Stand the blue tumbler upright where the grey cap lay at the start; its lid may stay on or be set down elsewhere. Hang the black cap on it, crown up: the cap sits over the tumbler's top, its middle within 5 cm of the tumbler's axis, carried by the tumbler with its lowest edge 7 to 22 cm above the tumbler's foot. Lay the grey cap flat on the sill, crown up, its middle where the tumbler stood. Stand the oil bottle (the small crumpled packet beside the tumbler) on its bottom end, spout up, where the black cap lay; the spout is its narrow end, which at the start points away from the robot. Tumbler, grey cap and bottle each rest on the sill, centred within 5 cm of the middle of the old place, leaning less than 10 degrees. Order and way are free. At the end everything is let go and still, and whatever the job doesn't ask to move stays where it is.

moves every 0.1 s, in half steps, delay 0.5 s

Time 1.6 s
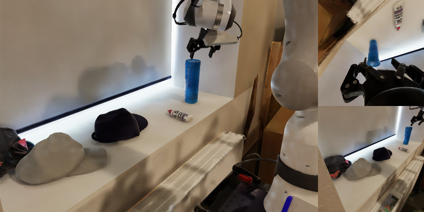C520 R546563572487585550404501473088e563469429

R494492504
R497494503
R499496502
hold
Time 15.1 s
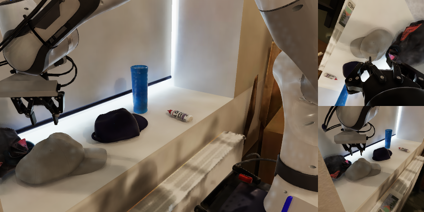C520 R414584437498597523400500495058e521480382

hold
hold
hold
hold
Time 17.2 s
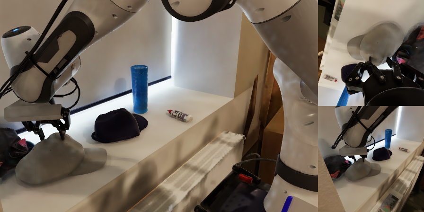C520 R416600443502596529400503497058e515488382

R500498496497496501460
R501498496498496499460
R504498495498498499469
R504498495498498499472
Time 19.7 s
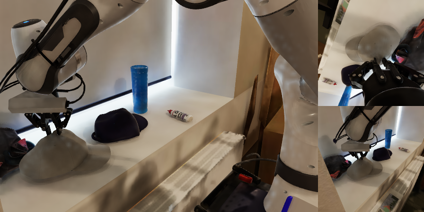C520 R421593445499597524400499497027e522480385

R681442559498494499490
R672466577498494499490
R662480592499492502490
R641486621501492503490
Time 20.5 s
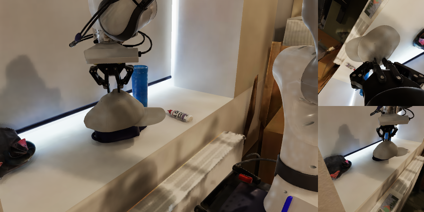C520 R468570465500597523400501493027e560457395

R567486693507498498490
R556486711510498495490
R547490723512498492490
R541492729511498489490
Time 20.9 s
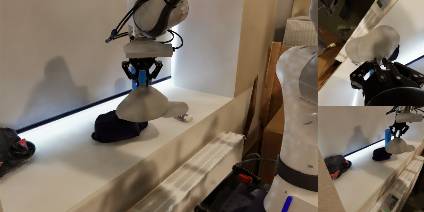C520 R488570485497598522401499488028e569456399

R537498727509498488490
R535502722507496488490
R533504720504496489490
R535510714503496493490
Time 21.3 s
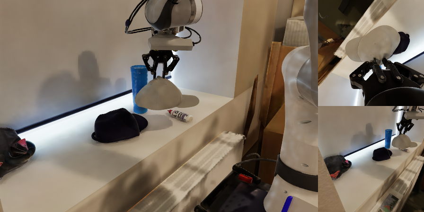C520 R500568509491598520401494485028e562458404

R536518712500496494490
R541540705500494494490
R546560698500494494490
R549592685500496496490
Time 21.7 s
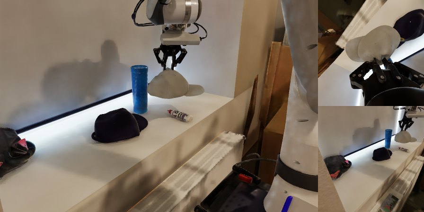C520 R511568541493597524401497483028e549469418

R552614671500496496490
R546624645
R540624626
R518604590
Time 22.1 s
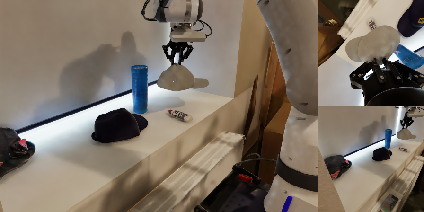C520 R519570565494597524402498482028e546482434

R498584561
R481560534
R472542517
R473528509
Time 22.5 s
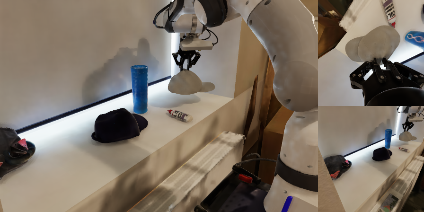C520 R531585585495597524402499482028e549500451

R477520504
R483518504
R486518503
R487520501
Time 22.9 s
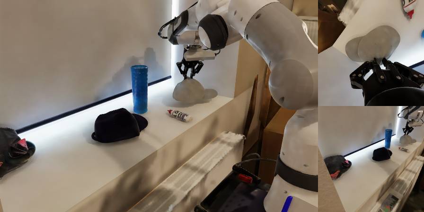C520 R534594592496597525402501481027e553513459

R487520501
R487526506
R488528510
R487514512
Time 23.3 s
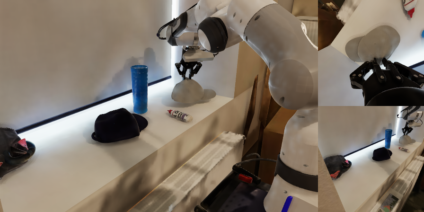C520 R533594593495597525402501480027e553515459

R487500512
R488490510
R488490508
R489490507
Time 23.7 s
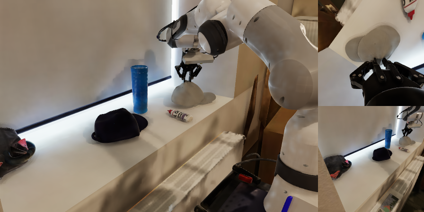C520 R533599591495597522402500480027e553517460

R491490507
R493492506
R496494505
R499496504
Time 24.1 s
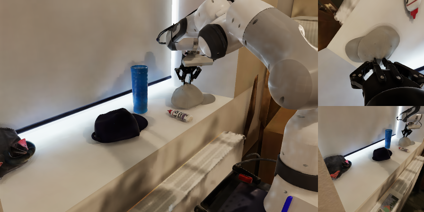C520 R532601592495597523402500480027e553519460

hold
hold
hold
hold
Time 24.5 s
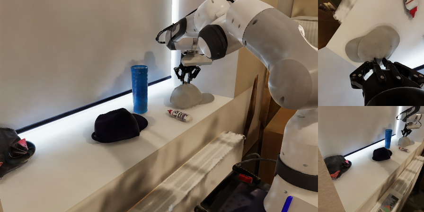C520 R531599593495597524402500480027e553519460

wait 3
R501500498500500500532
R501500498500500500532
R501500498500500500532
R501500498500500500522
R501500498500500500511
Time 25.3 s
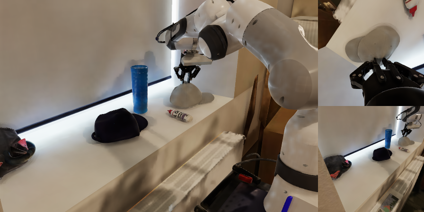C520 R531599593495597524402500480027e553520460

hold
hold
hold
hold
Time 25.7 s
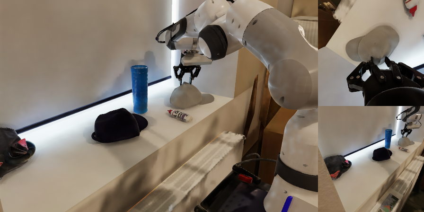C520 R531599593495597524402500480058e553519460

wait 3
R500472487
R499442478
R475410446506494502530
R473418441504492501530
R454408406508486501529
R437406372510480502517
R426402349516476504505
R419400329516474504500
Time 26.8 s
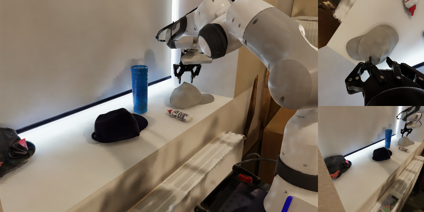C520 R531595594494596526402499481059e552515458

R418400318518472503500
R416408319518472503500
R414416325518472503500
R407440344516474502500
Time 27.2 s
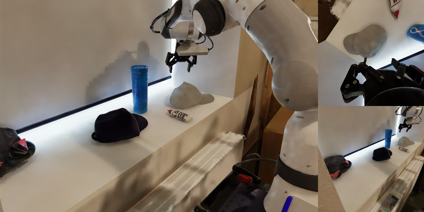C520 R519580585488593534404498474088e547497447

R402458363515478501500
R420486404511486500500
R441506440507492498500
R477508475504498495500
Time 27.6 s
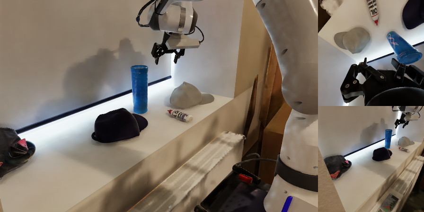C520 R500566563480588543408497461088e545477429

R501502496504500495500
R512496509
R515494512
R515494512
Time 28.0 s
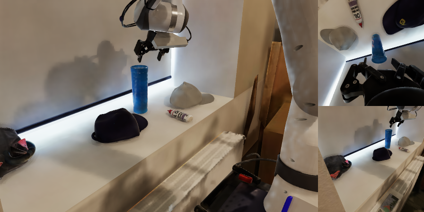C520 R483562545473585545412497452088e546469418

R515494512
R512494509
R507496505
hold
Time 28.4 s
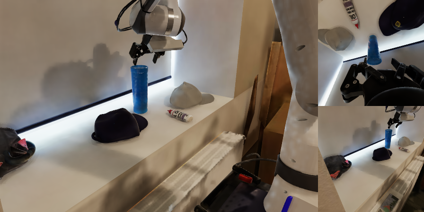C520 R481563543473585545413498451088e545469416

hold
hold
hold
hold
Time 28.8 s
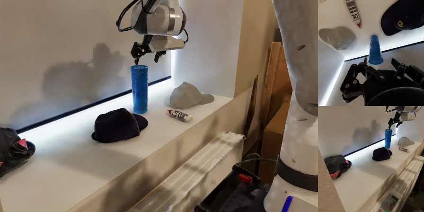C520 R483563544474585547412500452088e545469417

hold
hold
hold
R492520516
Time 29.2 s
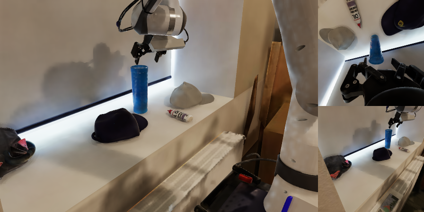C520 R483562544474585547412500452088e545469417

R484540530
R472562553
R458576578
R451564591
R448550594
R454530579
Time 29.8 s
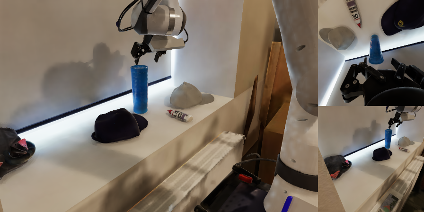C520 R483564545475585547412501452088e544471418

R460518562498498506500
R467510543495498507500
R472506534495498507500
R478506524493500506500
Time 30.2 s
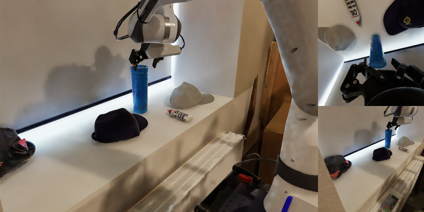C520 R480572552477585548412503453088e540476423

R481508516493500506500
R484510513493500506500
R487510512495500507500
R488510510495500507500
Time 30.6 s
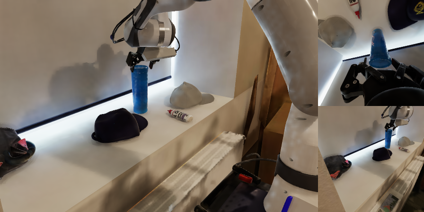C520 R476573559477584549412504452088e536482428

R488510510495500507500
R489510511496498505500
R493508508
R496504505
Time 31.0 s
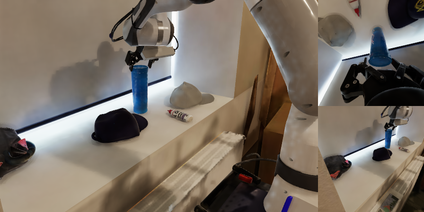C520 R475573560477584549412504452088e536483429

hold
R499498497
R500496496
R500498496
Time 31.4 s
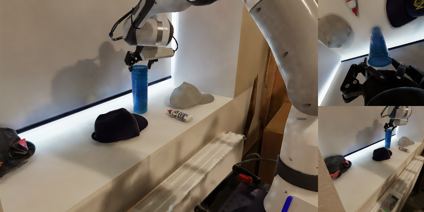C520 R474574561475585547412500453088e536485430

R501498496
R501498496
R501498496
R501498496
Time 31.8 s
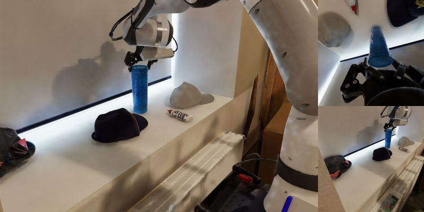C520 R474575562474585547412500452088e536485431

R501498496
R501498496
R501498496
R501498496
R501498496
R501498496
R501498496
R501498496
R501498496500500500460
R501500496500502500460
R501500496500502500460
R503502497500502500460
R503502497500502500460
R503502497500502500460
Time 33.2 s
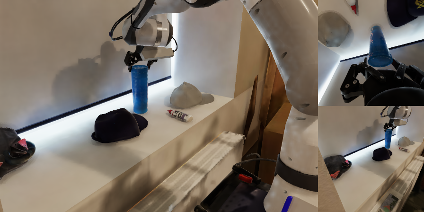C520 R474574562474585547412500452087e536485431

R503502497
R503502497
hold
hold
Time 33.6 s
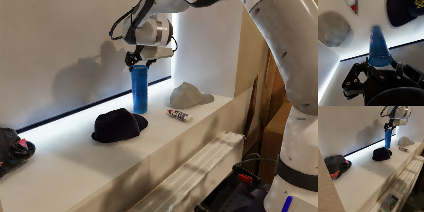C520 R474574561474585547412500452079e536485431

hold
hold
R499472497500498500490
R496440492
R486388474500492500490
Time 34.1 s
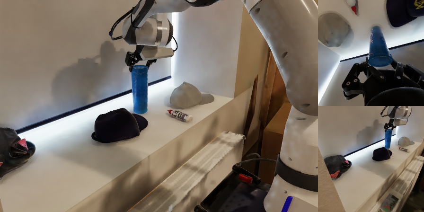C520 R474574561474585547412500452079e536485431

R477342453500486500490
R462332413500480500490
R453342380499476497490
R444388347500474496490
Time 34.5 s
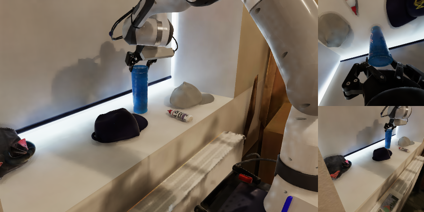C520 R474573561474585547412500452079e536483429

R438428329500472496490
R434464322501472496490
R436482322503472497490
R434486328505474498490
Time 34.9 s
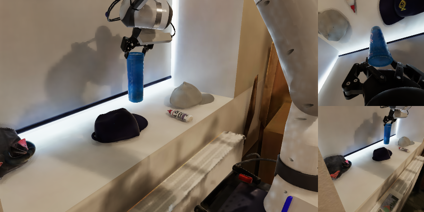C520 R466550549469584544417498444079e541474420

R433482330507474498490
R429476330508472501490
R426470332507472503490
R425474335507472503490
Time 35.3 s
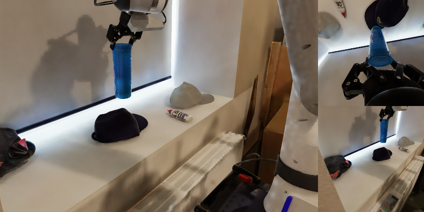C520 R456545524464586537425497434079e548465410

R424478337507474503490
R424496344507478503490
R423514347509480503490
R425542359509484503490
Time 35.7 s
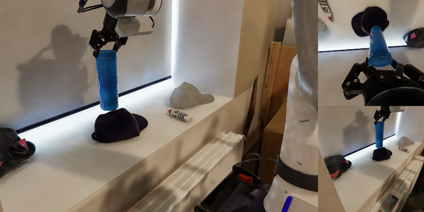C520 R443547492460586531436498424079e554460401

R426562368509488503490
R430576391507492503490
R428584411507496503490
R439570452509498503490
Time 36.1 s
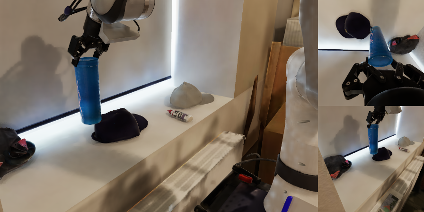C520 R433550468457586527444498417079e556458396

R448556480509498503490
R459530508509498505490
R466512522509498505490
R469494525509498505490
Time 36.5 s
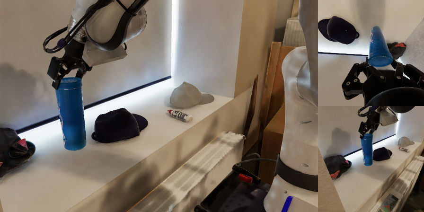C520 R427563445456587524448497415079e552459393

R472484524509498505490
R474482524507498505490
R475482523507498505490
R473482522507498505490
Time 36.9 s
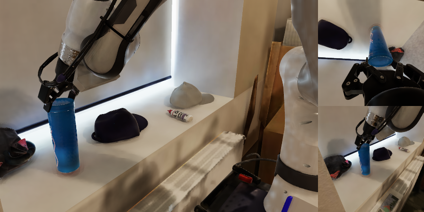C520 R424574440457587525448498415079e545462391

R473482522507498505490
R475494523507500503490
R478510519
R482514515
R484514509
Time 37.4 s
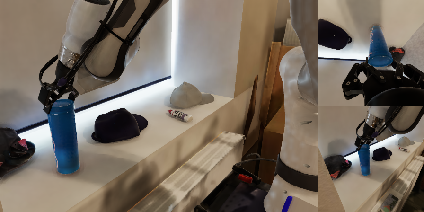C520 R423574440456586525448498415079e544463391

R487506506
R490504505
R490504505
R490504505
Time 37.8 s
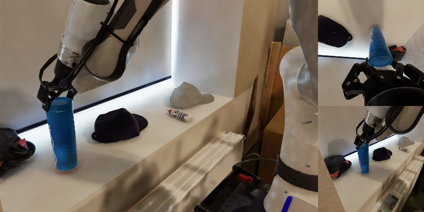C520 R422574442455585527448500415079e543463391

R492504505
R494504504
R497504503
R499504502
R502504501
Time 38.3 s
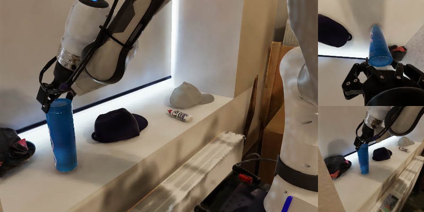C520 R421574442454585527448500415079e542464392

R504504500
R504504500
R504504500
R504504500
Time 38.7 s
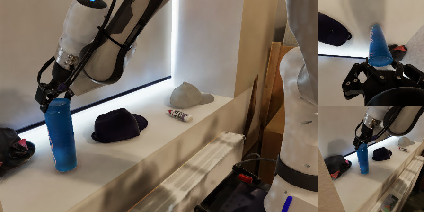C520 R420574443454584528448500415079e541464392

R504504500
R504504500
R504504500498500499514
R504504500498500499510
R504504500498500499510
R503504497498500499506
R498496493
R496488492
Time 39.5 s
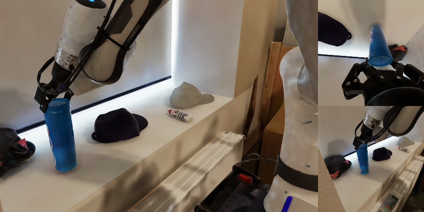C520 R419574443454584528448500415079e541464392

R496486492
R497486497
R499486497
R499488497
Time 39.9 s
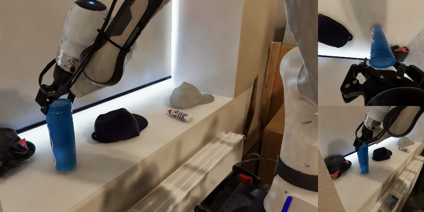C520 R420576443456585528447501415088e540465392

R501490498
R525476484
R547464471
R579448461
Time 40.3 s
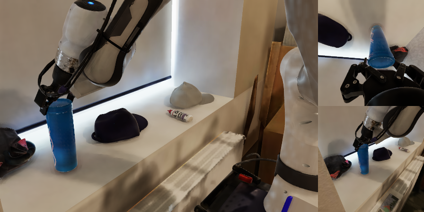C520 R420576443455585528448500415088e540465392

R606436456498500495500
R614452498491502484470
R610470543484504475470
R598494603477504464472
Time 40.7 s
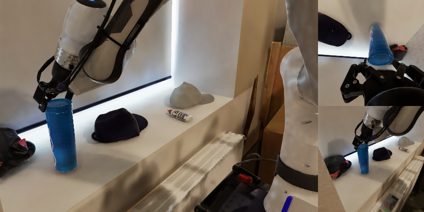C520 R420572442454584528448499415088e544463392

R584512647475506459487
R567528675476506457500
R553538689476506457500
R540564690479506458500
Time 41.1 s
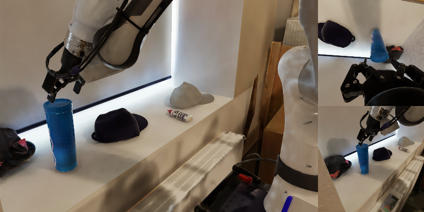C520 R432564441458587525447499415072e554458392

R532586689481506459500
R522610675485504465500
R517626660490502471500
R508618622495500479500
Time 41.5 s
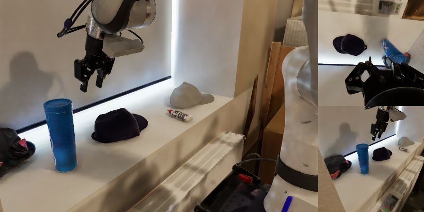C520 R448564462477597511444496417058e555459397

R499602587497500486500
R493564548499500491500
R489532524
R490510509
